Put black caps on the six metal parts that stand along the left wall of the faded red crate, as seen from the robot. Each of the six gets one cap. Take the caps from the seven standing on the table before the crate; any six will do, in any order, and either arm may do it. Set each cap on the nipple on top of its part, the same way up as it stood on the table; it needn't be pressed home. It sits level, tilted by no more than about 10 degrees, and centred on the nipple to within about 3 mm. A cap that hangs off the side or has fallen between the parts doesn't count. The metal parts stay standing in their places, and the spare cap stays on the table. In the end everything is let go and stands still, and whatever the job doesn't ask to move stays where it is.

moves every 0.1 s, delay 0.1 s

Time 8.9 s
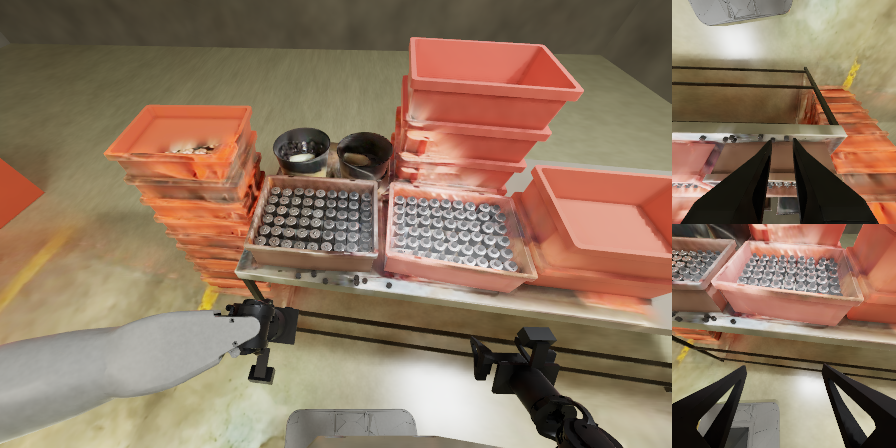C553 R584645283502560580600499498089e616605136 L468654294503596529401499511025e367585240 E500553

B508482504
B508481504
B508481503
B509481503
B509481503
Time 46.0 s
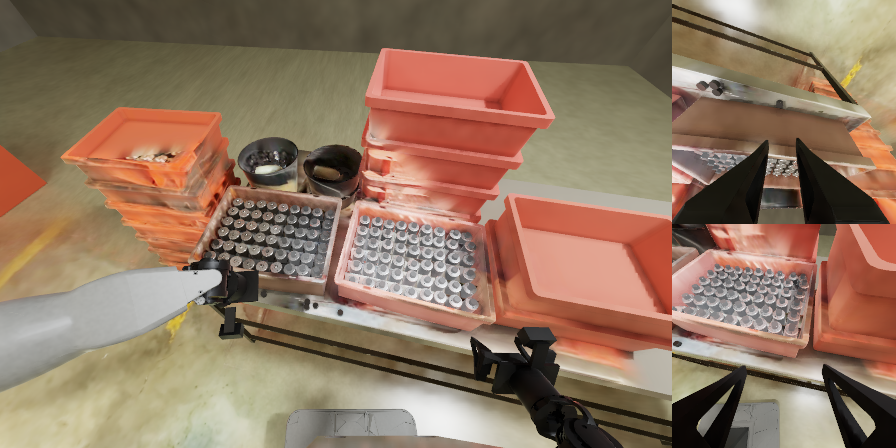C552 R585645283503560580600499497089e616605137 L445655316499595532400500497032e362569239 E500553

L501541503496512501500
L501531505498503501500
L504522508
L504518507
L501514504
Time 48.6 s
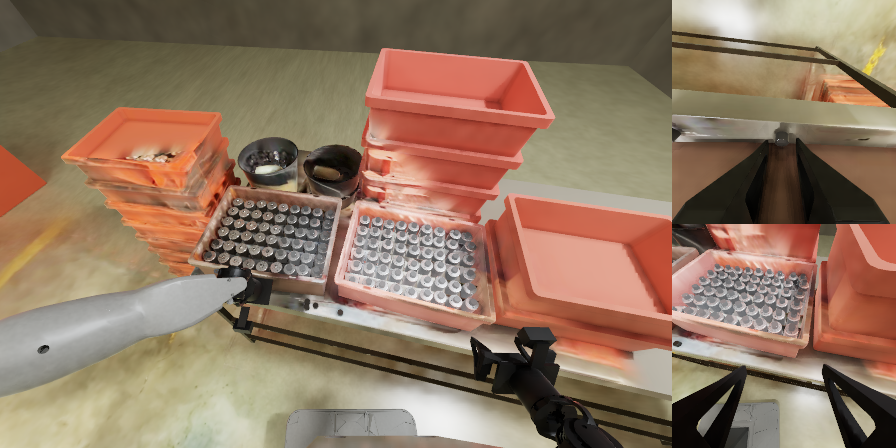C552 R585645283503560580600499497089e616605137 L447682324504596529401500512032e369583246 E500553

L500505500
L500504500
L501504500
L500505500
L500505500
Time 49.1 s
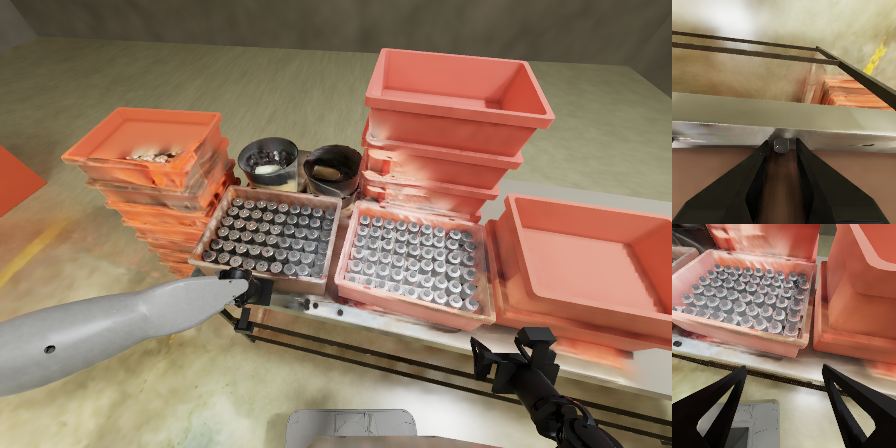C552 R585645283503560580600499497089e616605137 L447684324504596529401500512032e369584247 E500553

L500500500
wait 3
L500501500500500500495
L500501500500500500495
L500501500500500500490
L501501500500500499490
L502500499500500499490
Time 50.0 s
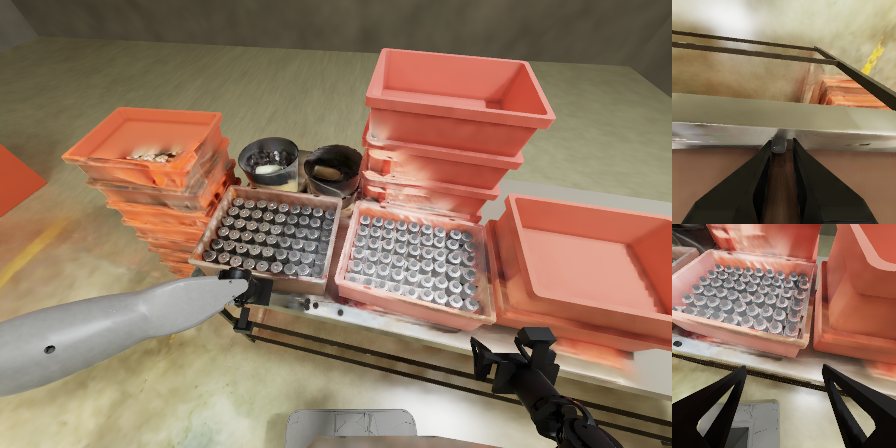C552 R584645283503560580600499497089e616605137 L446684325502596530401499512022e369584247 E500553

L504500499500500499491
L505501499500501499492
L503501499499501499493
L504500498499500499495
L504500499500500499495
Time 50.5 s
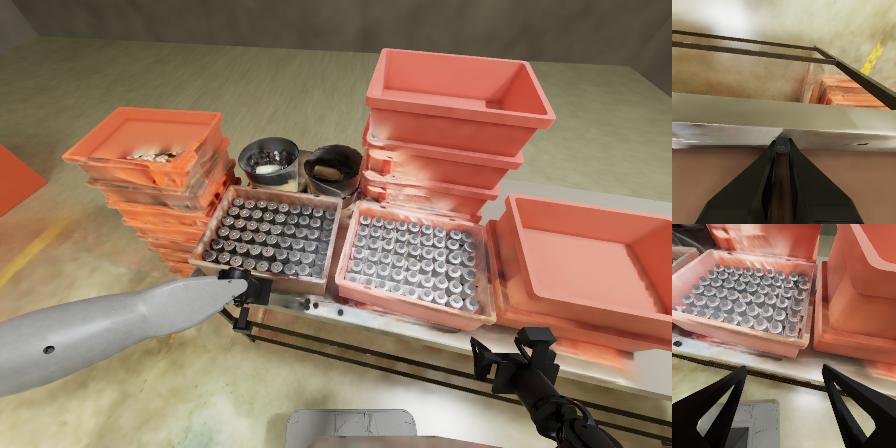C552 R585645283503560580600499497089e616605137 L446684325502595530401499512015e369583246 E500553

L504490495500500499505
L503480492
L498463489
L491450489
L490447491502494502500
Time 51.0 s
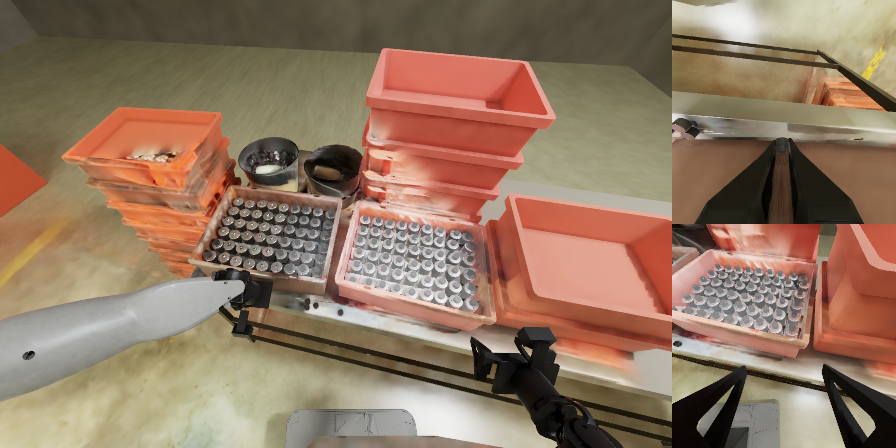C552 R585645283503560580600499497089e616605137 L448676320505596528401501512015e367580244 E500553

L491452491503489502500
L494458490503484501500
L495461490503482500500
L492465499503481501500
L488466509504481502500
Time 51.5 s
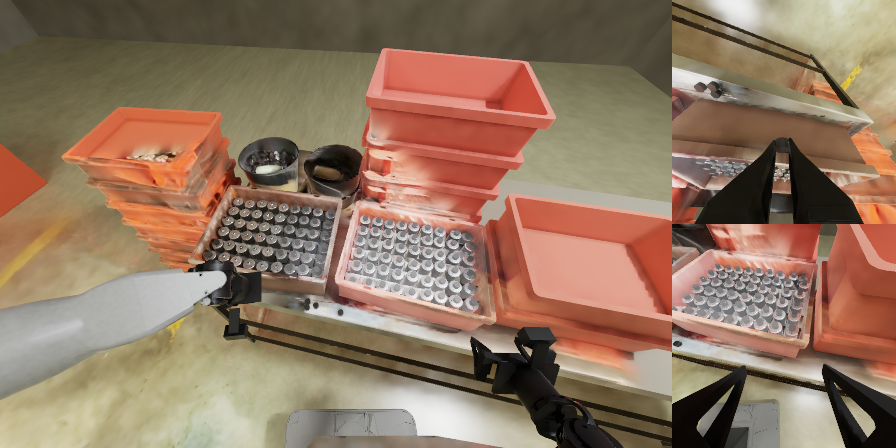C552 R585645283503560580600499497089e616605137 L446655315497595532401501488015e363572239 E500553

L489476520504481502500e503505506
L488486527503481502500e507511512
L489500526502481502500
L489504524501481502500
L489500529502481502500
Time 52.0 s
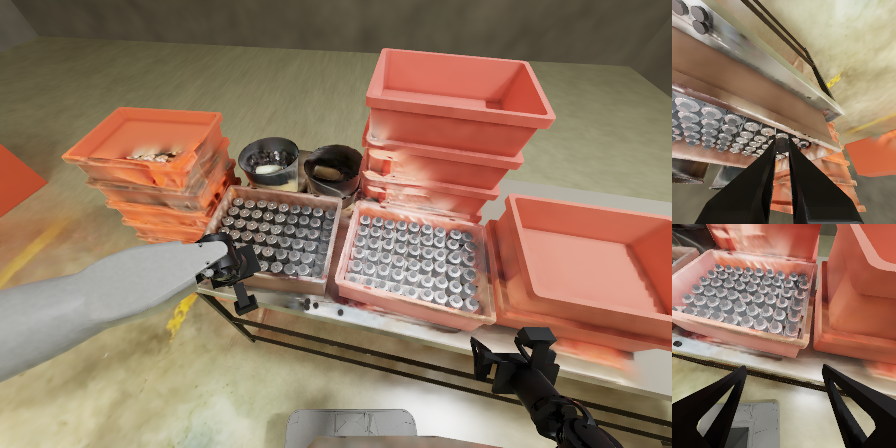C552 R585645283503560580600499497089e616605137 L441647326483592534411500455015e365575244 E500553

L489498530502480502500
L490497531502480502500
L491497531502481502500
L490497530502481502500
L489497530502480503500
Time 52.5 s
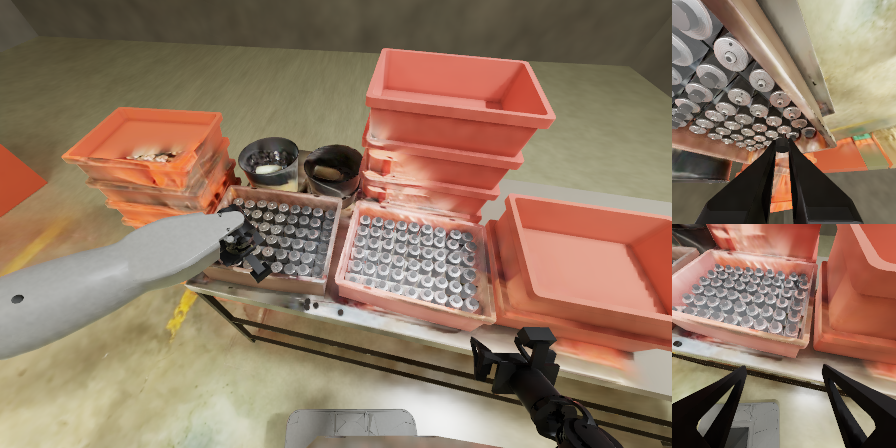C552 R585645283503560580600499497089e616605137 L436647341469591529432500427015e372581255 E500553

L489497530501480503500
L491496531501481503500
L491496532502481503500
L490496531502480503500
L489499529501480503500e519496529
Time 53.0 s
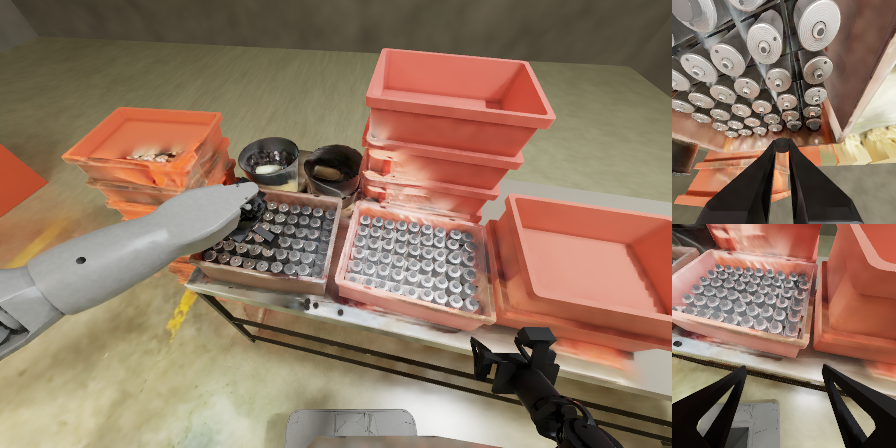C552 R585645283503560580600499497089e616605137 L430647356456588518461500408015e381586267 E500553

L489502529501481503500e520493530
L487508522501488505500
L489513514502496506500
L489519503500499506500
L491520499499499504500e503496505
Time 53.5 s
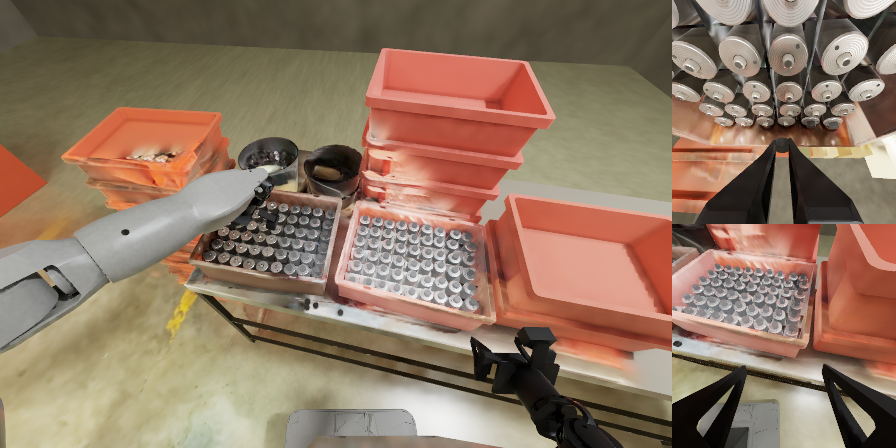C552 R585645283503560580600499497089e616605137 L425652367447584511480501402015e389586276 E500553

L493512502500499503500e501492506
L490499504
L489493507
L489497503
L488500500e495491501
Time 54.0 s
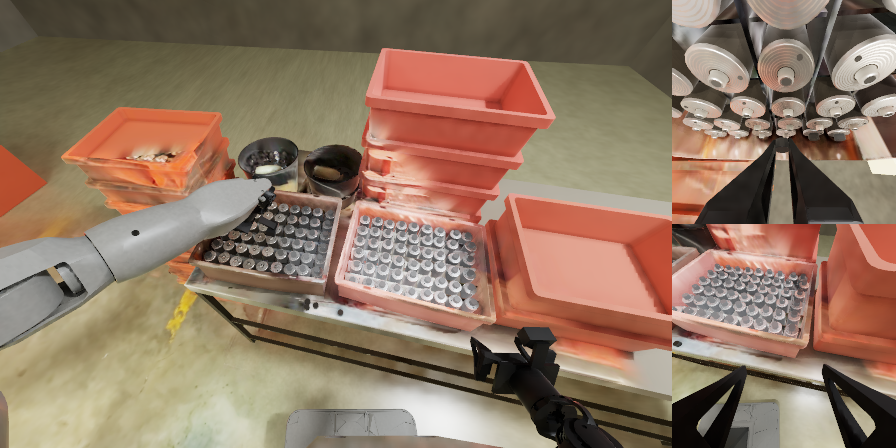C552 R585645283503560580600499497089e616605137 L423658368444582512480501402015e389585278 E500553

L488501499e495489501
L488498501
L489494505
L492496501
L495498499
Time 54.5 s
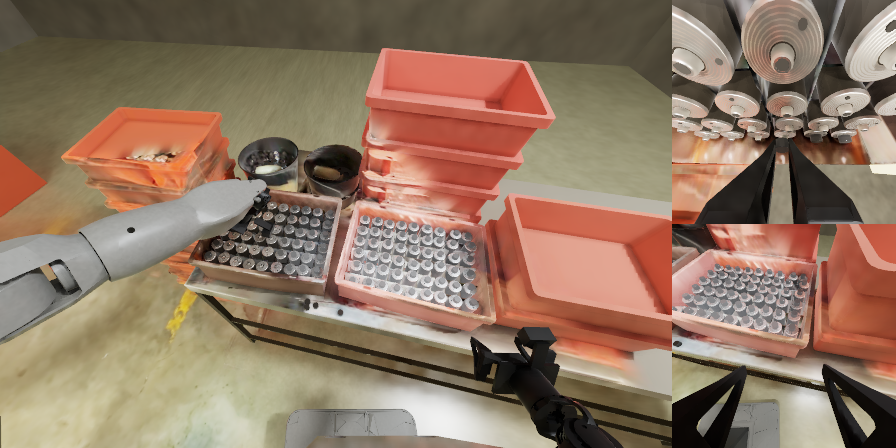C552 R585645283503560580600499497089e616605137 L419659368444582512480500402015e388583278 E500553

L496498498
L497498499
L497497499
L497497499
L497499498
L498499499
hold
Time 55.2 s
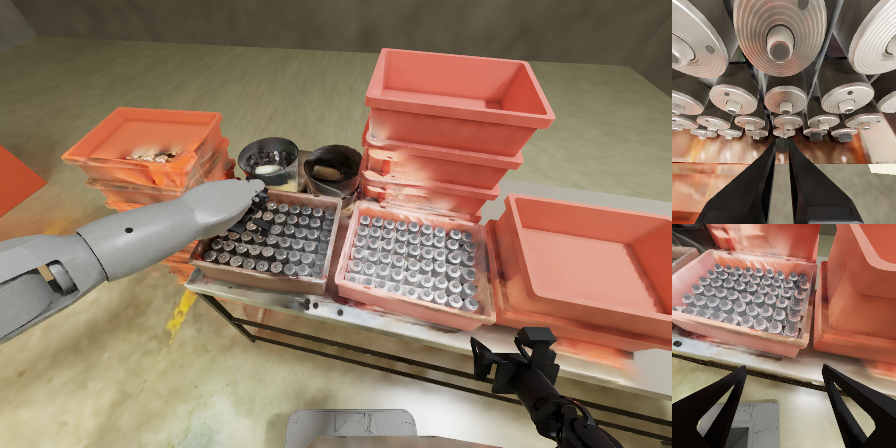C552 R585645283503560580600499497089e616605137 L418659368444582511481500402015e388583278 E500553

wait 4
L500500500
L499500500
hold
L496502500e498494502
L494504500e498493501
L494500502
L494500503
L493503502
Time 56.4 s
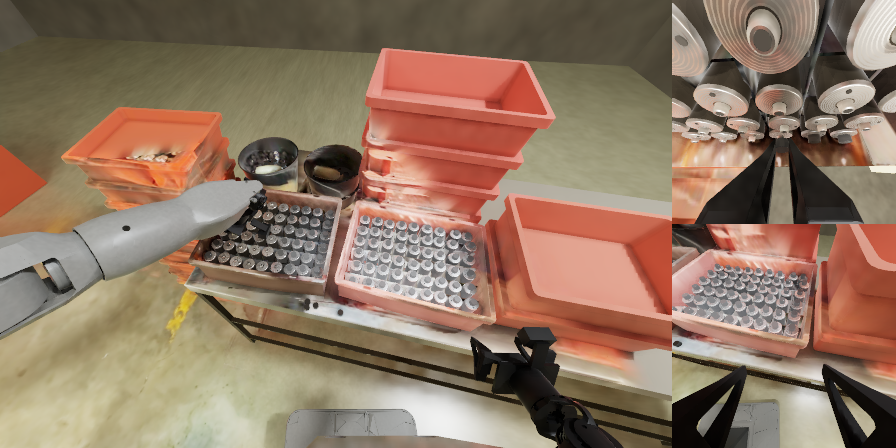C552 R585645283503560580600499497089e616605137 L416660367444582510481499402015e387581278 E500553

L494503501
L496502500
L499502499
hold
hold
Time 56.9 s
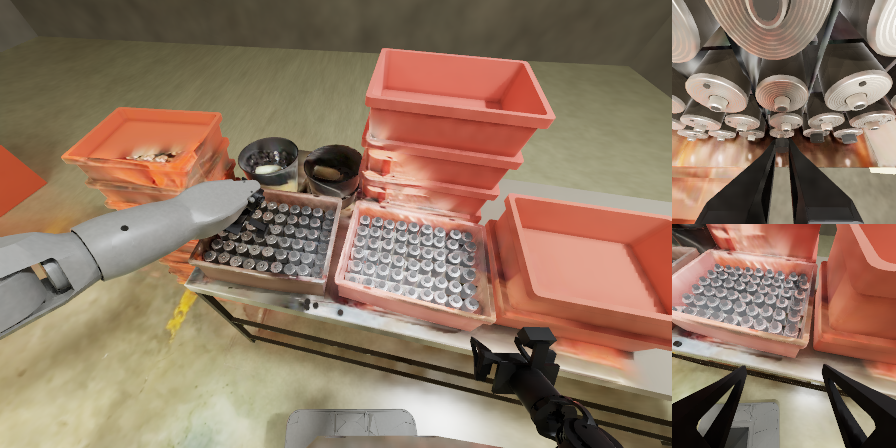C552 R585645283503560580600499497089e616605137 L415661367444582511481500402015e387581277 E500553

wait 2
L496501501
L494502502
L492502502
L492503501
L493503501
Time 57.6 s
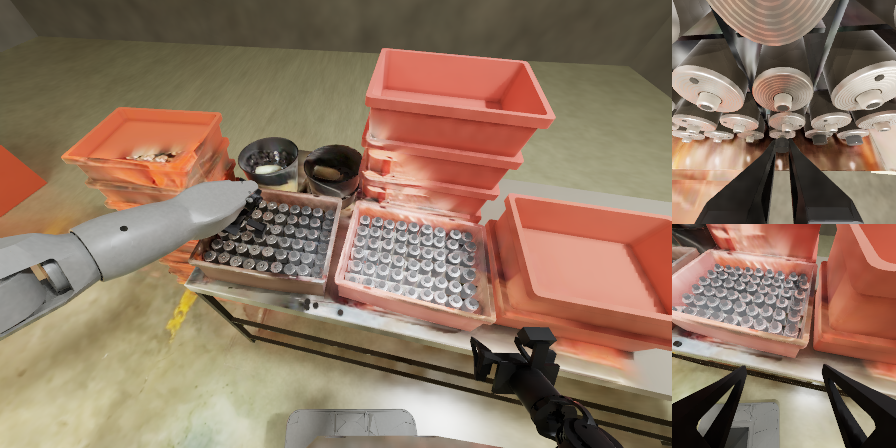C552 R585645283503560580600499497089e616605137 L413661368444582511481500402015e387581277 E500553

L492504500
L494502501
L497501500
hold
hold
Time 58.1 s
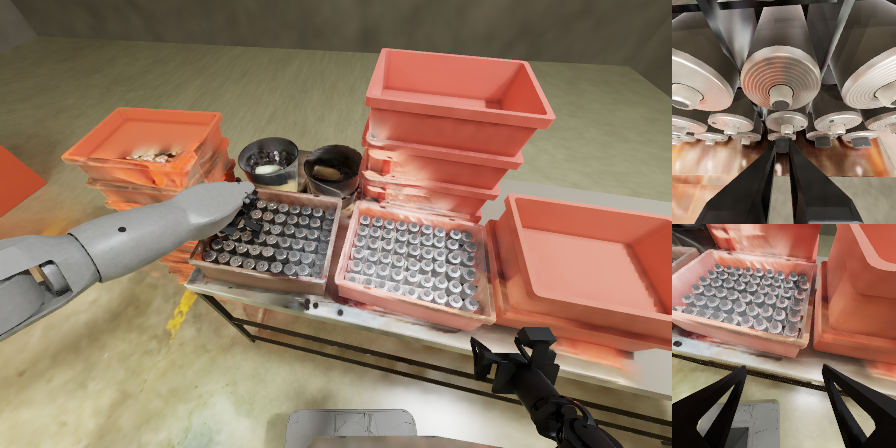C552 R585645283503560580600499497089e616605137 L411663368444582511481500402015e386582276 E500553

hold
L500500500500500500514
L500500500500500500508
hold
hold
hold
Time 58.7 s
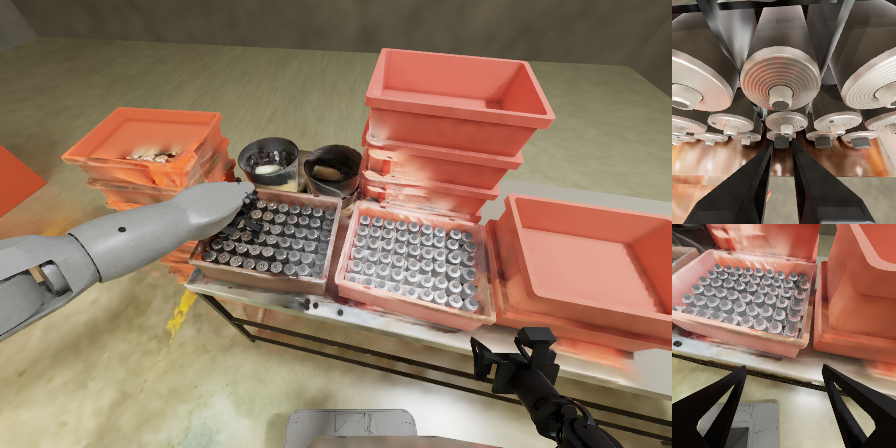C552 R585645283503560580600499497089e616605137 L411663368444582511481500402023e386581276 E500553

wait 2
L501489500
L502479500
L512467498500500496500
L526459498499500492500
L532468491499503493500
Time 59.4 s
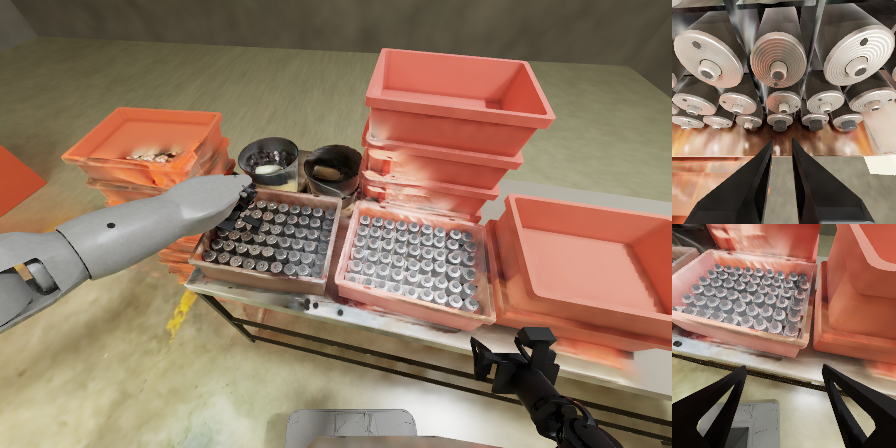C552 R585645283503560580600499497089e616605137 L413655367446584509482499402023e385579276 E500553

L531479487500507496500
L530488482499508496500
L527496477498509497511e493490496
L526498476499510498511e493491496
L527497477500511499506
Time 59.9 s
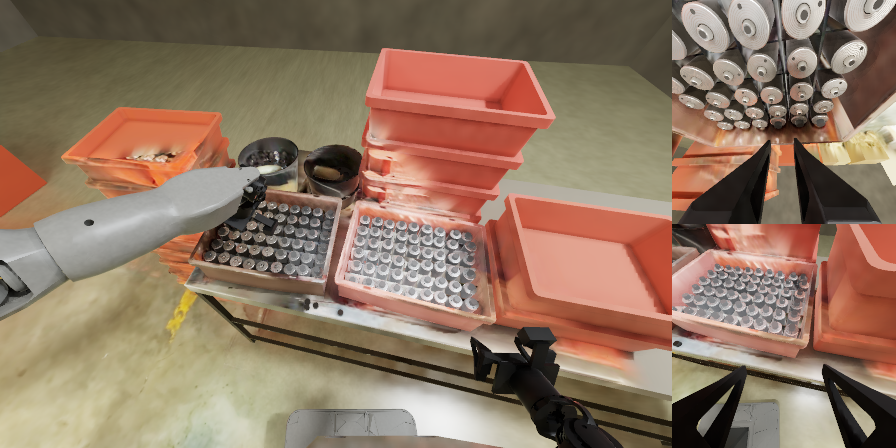C552 R585645283503560580600499497089e616605137 L429647359455588513470499405030e382575275 E500553

L518495488501507499500
L517498487500508499500
L522500481500510499500
L525500476499511499500
L518500484499508499500
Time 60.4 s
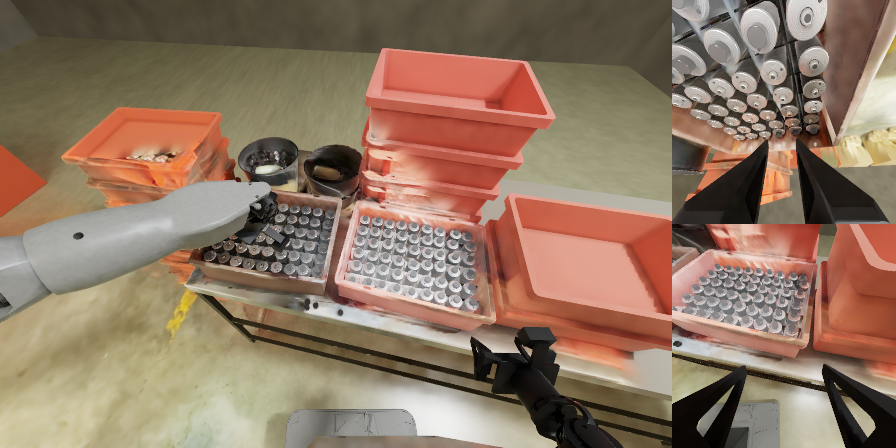C552 R585645283503560580600499497089e616605137 L440646350460589520455500411033e380573273 E500553

L517500486500508500500
L523500481500510500500
L528501476499512499500
L520500484499508499500
L518500485500508499500
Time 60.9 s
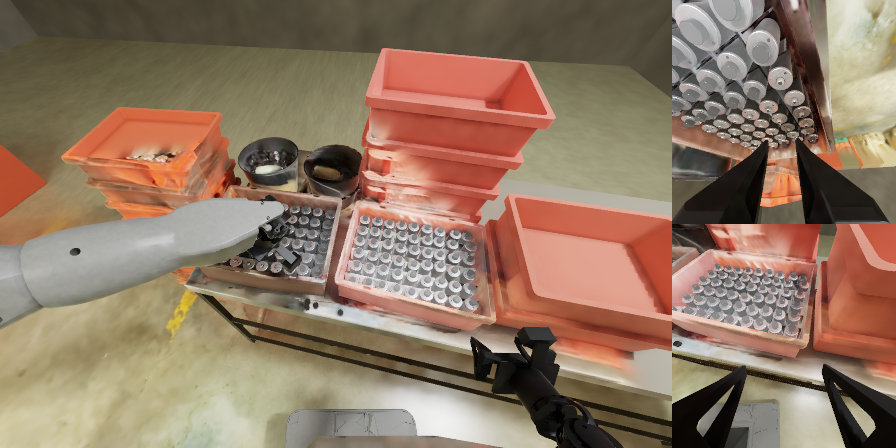C552 R585645283503560580600499497089e616605137 L450646342464590525442500418033e380574272 E500553

L523500481500510499500
L529501476499512499500
L519501483499508499500e503510499
L519499485499508499500e504511499
L523501479498510500500
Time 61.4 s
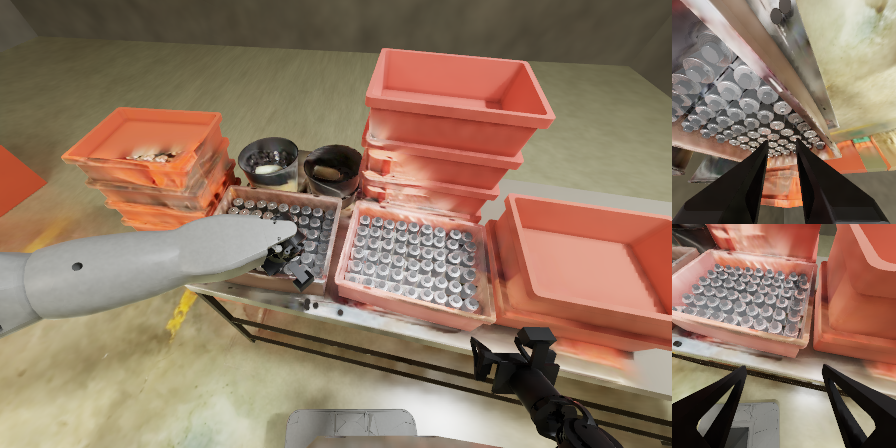C552 R585645283503560580600499497089e616605137 L462646333472591530429501430033e381576272 E500553

L528503473498511500500
L522500483499508499500
L521500484499508499500
L523500480499510499500
L527500476499512499500
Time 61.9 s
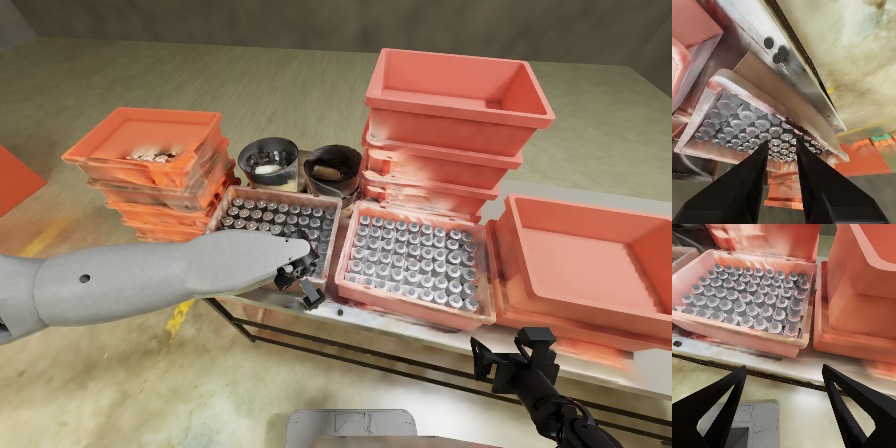C552 R585645283503560580600499497089e616605137 L472646324477592532419500441033e383579274 E500553

L521500482499508500500e507511502
L520500484499508500500e508513502
L524502478498510499500
L528502474498512499500
L521500483499508500500
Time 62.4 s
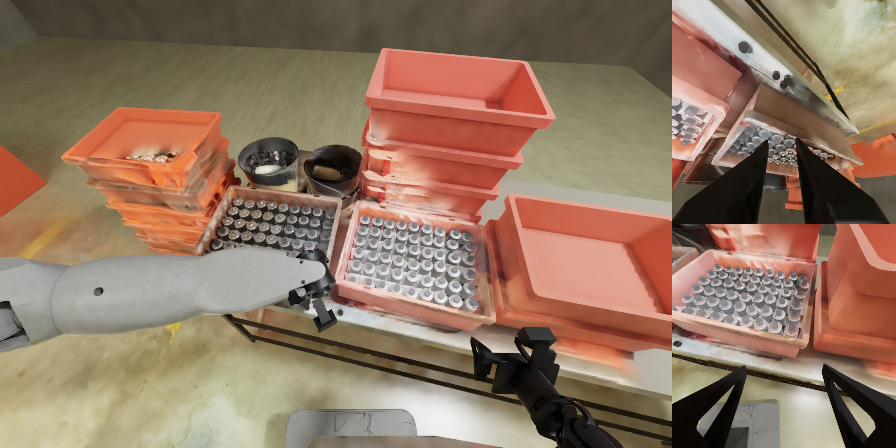C552 R585645283503560580600499497089e616605137 L481646316482593533412500453033e386583275 E500553

L521499485500508500500
L524500480499510500500
L528501475498512500500e515515506
L520500483499508499500e511514503
L519510486499510499500
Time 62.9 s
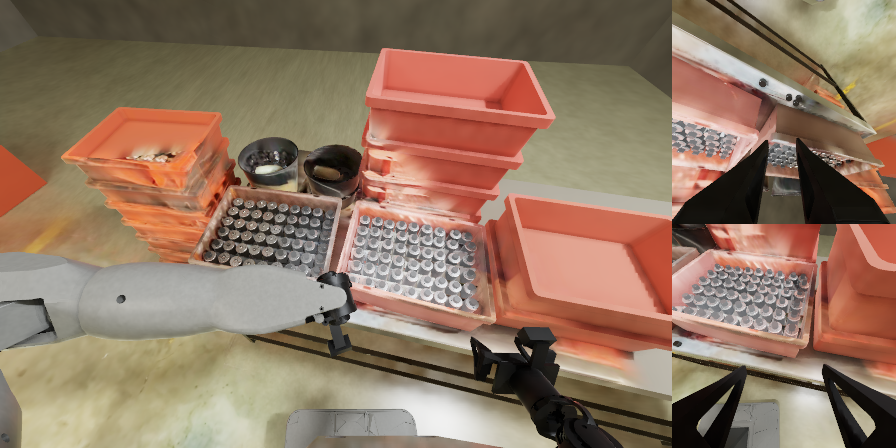C552 R585645283503560580600499497089e616605137 L495646305489594533404500470033e392588279 E500553

L521517487498513500500
L520514489498511500500
L513519497498513499500e504516493
L506527506498517499500e496516485
L498537507497517501500
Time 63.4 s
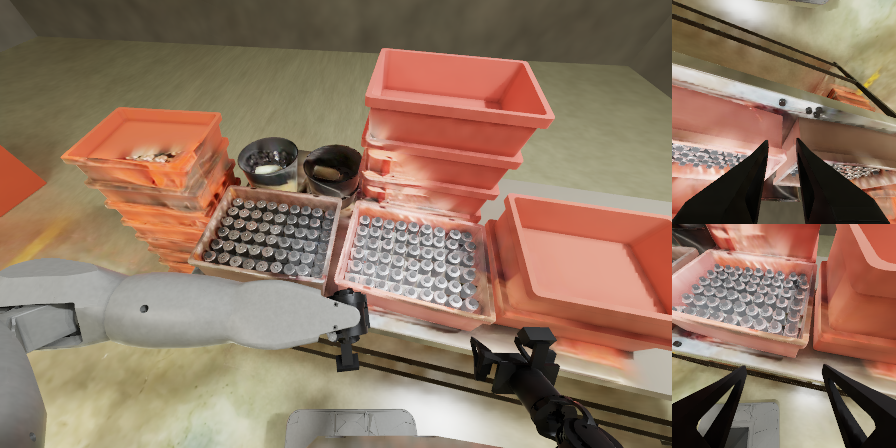C552 R585645283503560580600499497089e616605137 L504653301500594533400502494033e397593279 E500553

L496537505496517502500
L498530510499509501500e500517485
L498524513e503524483
L499527506e505525482
L499529496497500501500
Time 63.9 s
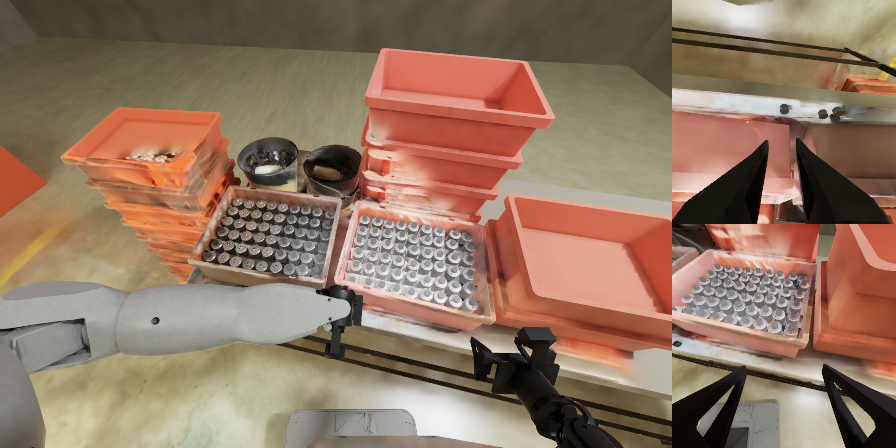C552 R585645283503560580600499497089e616605137 L503667307504595531401501511033e395599273 E500553

L502516499
L502508506
L501507505e503512491
L501508504e503513490
L500511498
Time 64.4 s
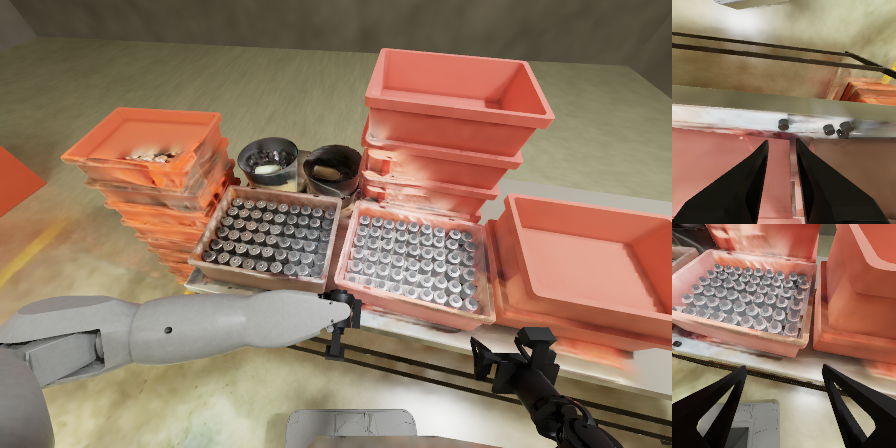C552 R585645283503560580600499497089e616605137 L504674308504595530401501511033e397605269 E500553

L500512496
L501507501
L501505502
L501503502e502506496
Le502505496
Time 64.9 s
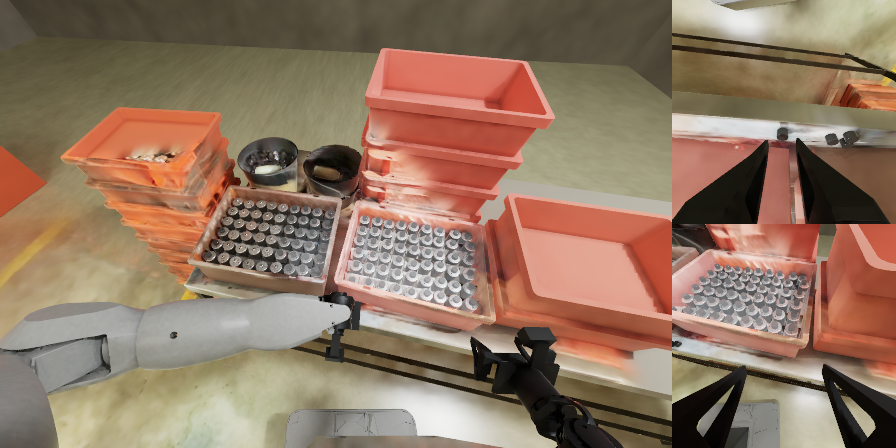C552 R585645283503560580600499497089e616605137 L504678308504596529401501511033e397607268 E500553

L500502498
L500501498
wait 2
L501501503
L500503506
L499503506
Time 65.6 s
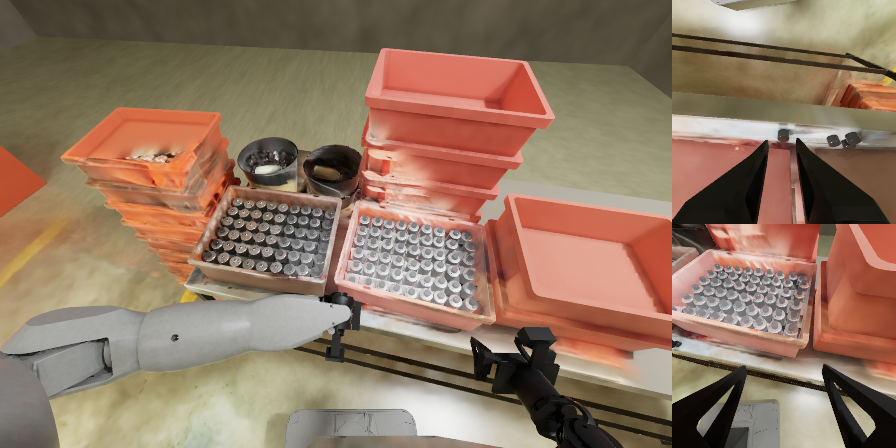C552 R585645283503560580600499497089e616605137 L504679308504596529401501512033e398609267 E500553

L499503505
L500504505
L500506504
L500507502
L500507500
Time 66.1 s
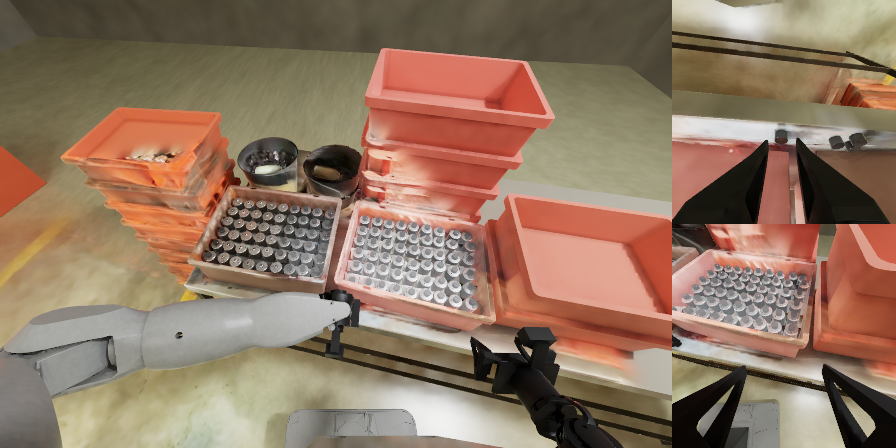C552 R585645283503560580600499497089e616605137 L504681310504596529401501511033e398609267 E500553

L500508499
L501507499e502507494
L500506499e502507494
L500507497
L500506498
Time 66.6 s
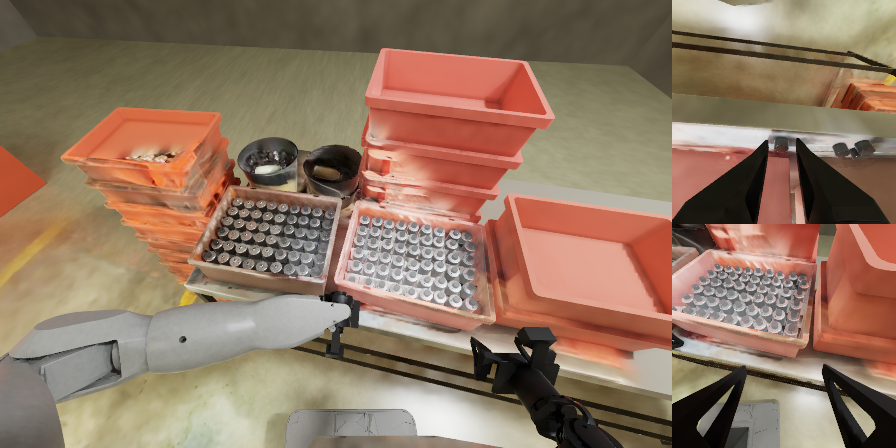C552 R585645283503560580600499497089e616605137 L504684310504596529401501511033e399611265 E500553

L500500500
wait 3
L500501500500500500495
L500501500500500500495
L500501500500500500490
L501500500500500499490
L501500499500500499490
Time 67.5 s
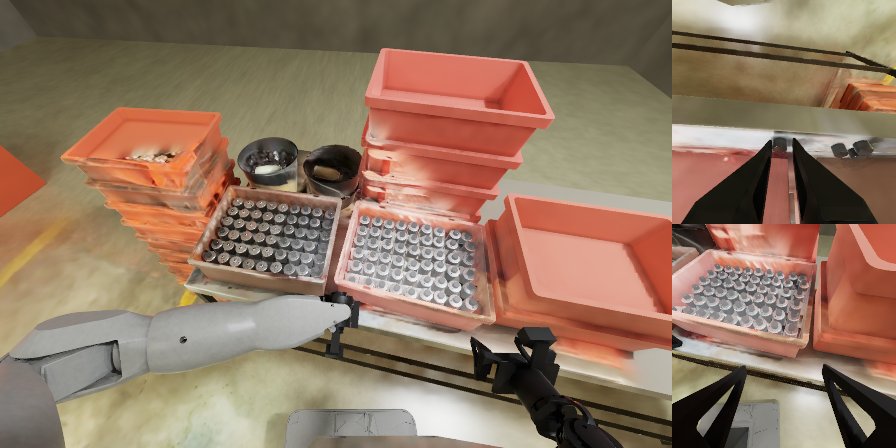C552 R585645283503560580600499497089e616605137 L503684310503596529401500511022e399611265 E500553

L501501499500500500491
L499501499500500500492
L500500499500500500493
L500500499500500500494
L500500499500500500495
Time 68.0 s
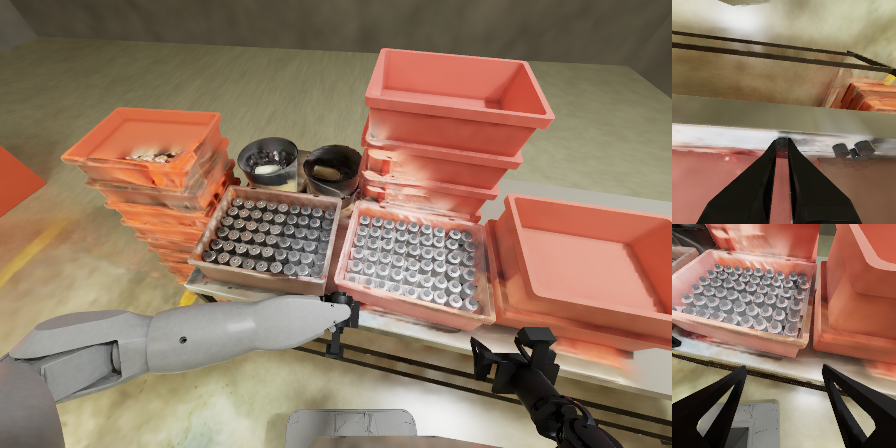C552 R585645283503560580600499497089e616605137 L504684310504595529401500511013e399611265 E500553

L500500500500500500495
L500490497500500500505
L499480493
L498464490
L497452490
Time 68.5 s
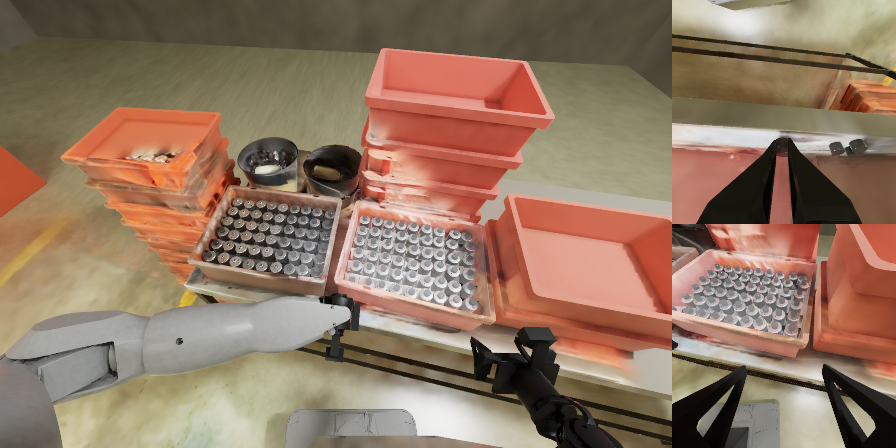C552 R585645283503560580600499497089e616605137 L503680307503596528401500512013e398610265 E500553

L497449492502495500500
L497453492502490500500
L498460491503486500500
L499463490503483500500
L494465496503482500500
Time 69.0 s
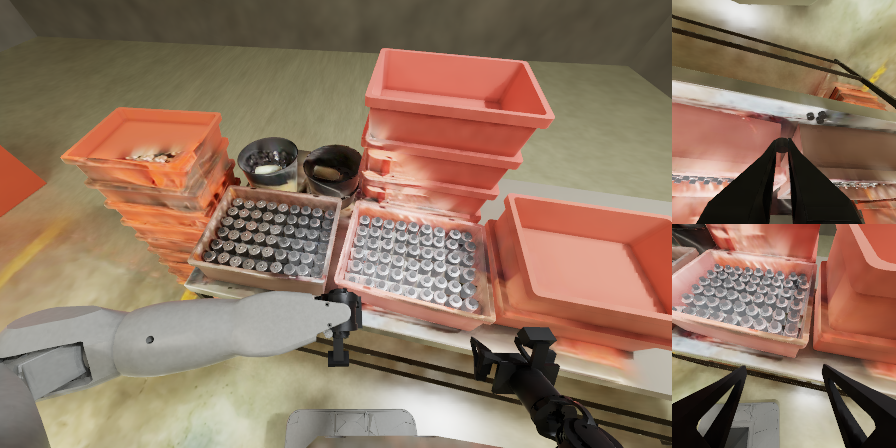C552 R585645283503560580600499497089e616605137 L501658303498595532400499495014e395606266 E500553

L490465502503482500500
L481477514503484500500e492481511
L476489523502487500500e485474510
L469491532503488502500
L478493525503491502500
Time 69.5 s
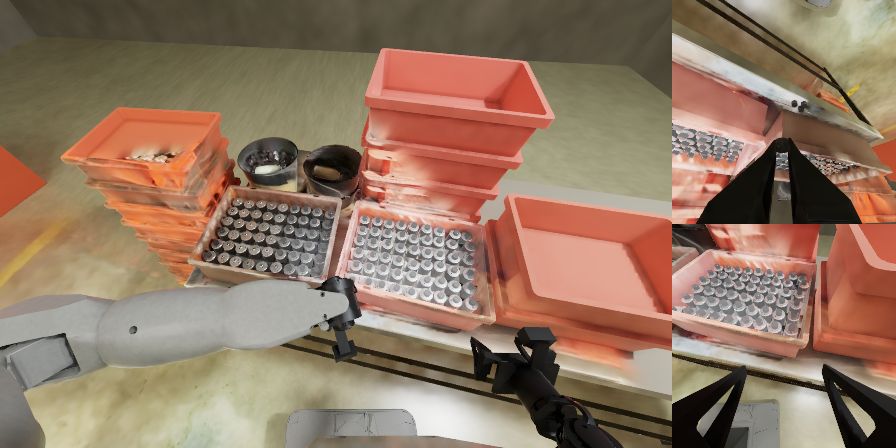C552 R585645283503560580600499497089e616605137 L495647306490594533405501469014e394602270 E500553

L482497519501492501500
L479499521501490501500e490481506
L473498528502487501500e488476507
L478495525502491502500
L479493525503492501500
